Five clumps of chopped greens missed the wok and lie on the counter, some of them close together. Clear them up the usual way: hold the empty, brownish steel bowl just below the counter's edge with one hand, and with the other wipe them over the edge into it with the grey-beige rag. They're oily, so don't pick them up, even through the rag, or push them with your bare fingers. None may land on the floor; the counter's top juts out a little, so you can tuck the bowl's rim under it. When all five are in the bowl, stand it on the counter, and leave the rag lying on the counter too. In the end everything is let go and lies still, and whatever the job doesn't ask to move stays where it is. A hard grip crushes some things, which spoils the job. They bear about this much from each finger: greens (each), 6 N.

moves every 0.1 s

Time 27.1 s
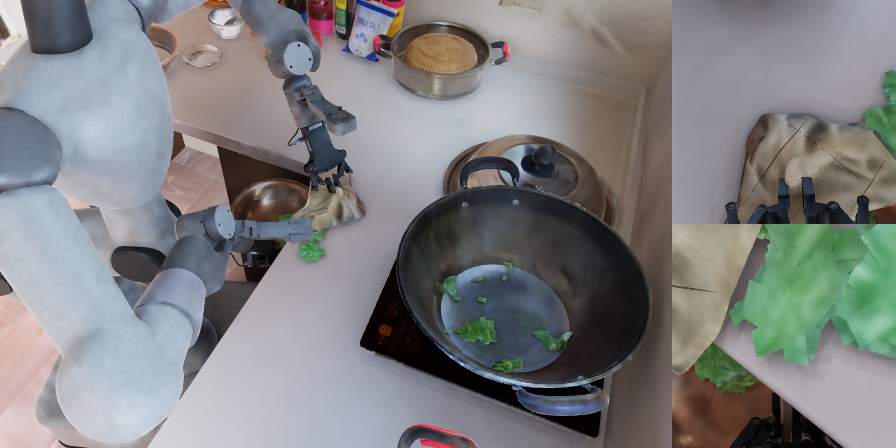C550 R470722418537581546513544411005e444640313 L500691435534582455420500440010e440626534

hold
hold
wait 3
L508501497e505503497
L528502489e520510486
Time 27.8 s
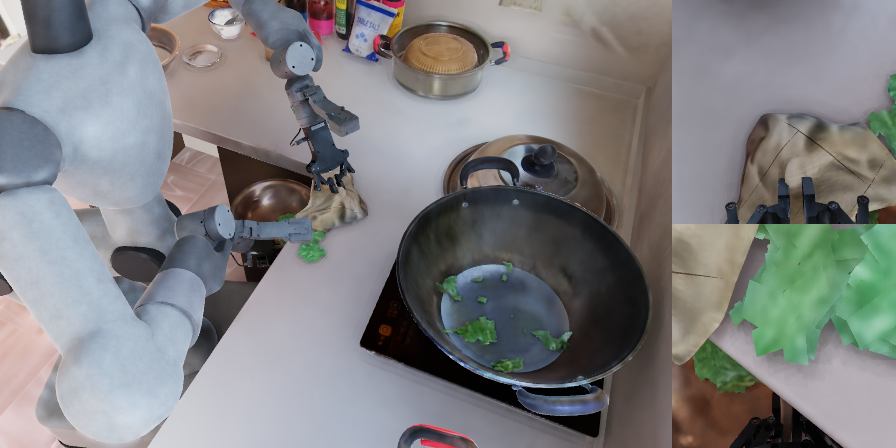C550 R470722418537581546513544411005e444640313 L501691435535582455420501440010e441626533

L548502477500501499492e535517473
L555501468e540520464
L547500467499499500492e536518463
L530500476e523512473
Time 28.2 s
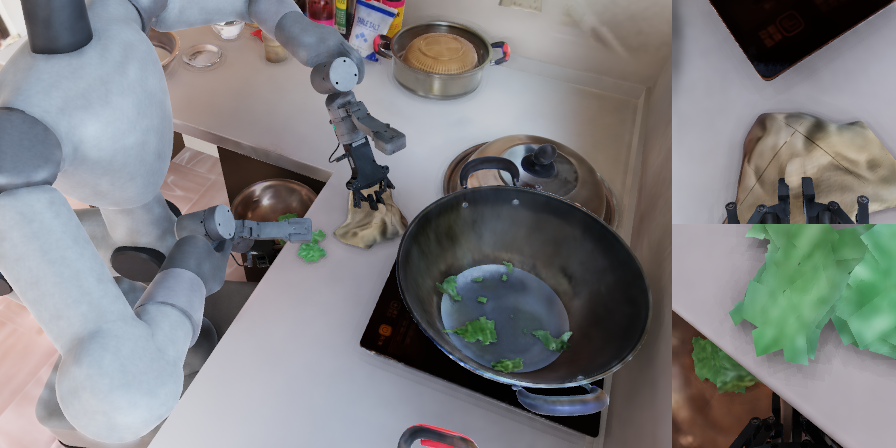C550 R470722418537581546513544411005e444640313 L521692425535582455420501440009e456633521

L512500489e509505488
L502501497
hold
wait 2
R498500495 L497501494499500501492
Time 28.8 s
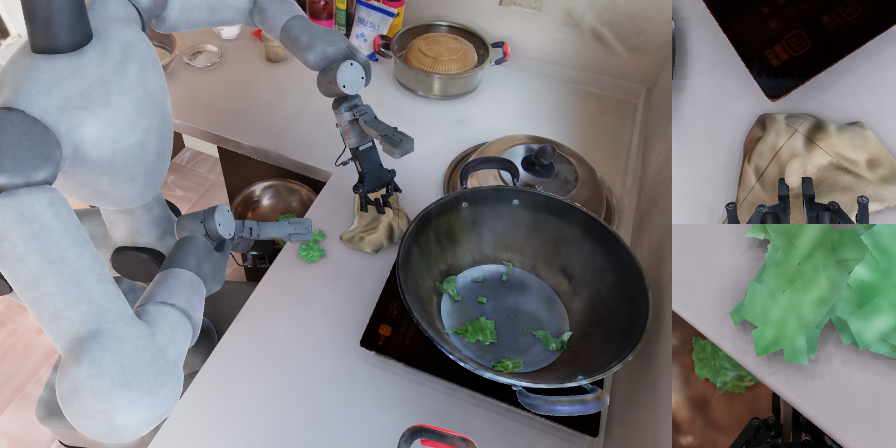C550 R470722418537581546513544411005e444640313 L524692422535582455420501439009e458634518

R496500489 L495502489
R494500486 L494503487
R494500486 L492505487e506497494
R493500487 L492504487e507495495
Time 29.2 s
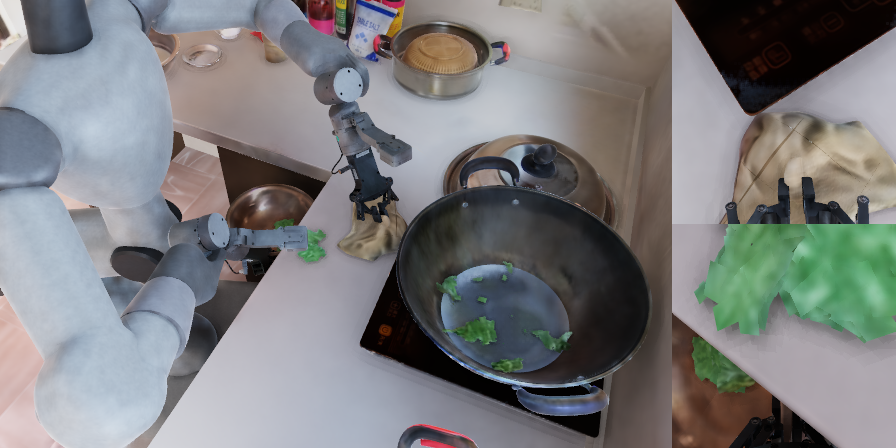C550 R468722413537581546513544411005e441637309 L522693417535582454421499439009e460635515

R493500487 L494502488
R494500487500499500496 L494501487
R494500486 L492502486
R494500486 L491504487e507497493
